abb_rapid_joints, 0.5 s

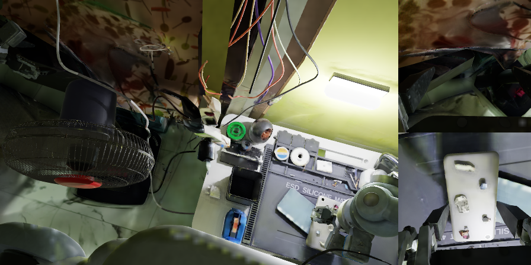R joints -133 -36 57 123 -32 12 -44, 274 -258 33, 0 0 -100, 4 100 0, 70. L joints 84 -25 -64 -82 -15 35 71, 426 565 170, 50 -30 -81, -50 -87 2, 101. Camera 99 31 968, 31 11 -94, 32 -95 0
T_ROB_R: MoveAbsJ [-133.4,-35.6,57.3,123.2,-31.9,12.0,-43.8], vmax, fine, tool0;
T_ROB_R: g_MoveTo 70.0;
T_ROB_L: MoveAbsJ [84.4,-24.8,-64.3,-81.8,-15.4,34.9,70.7], vmax, fine, tool0;
T_ROB_L: g_MoveTo 101.4;

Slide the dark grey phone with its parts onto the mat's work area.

T_ROB_R: MoveAbsJ [-126.7,-25.4,50.0,121.9,-40.1,20.5,-41.1], vmax, fine, tool0;
T_ROB_R: g_MoveTo 29.3;
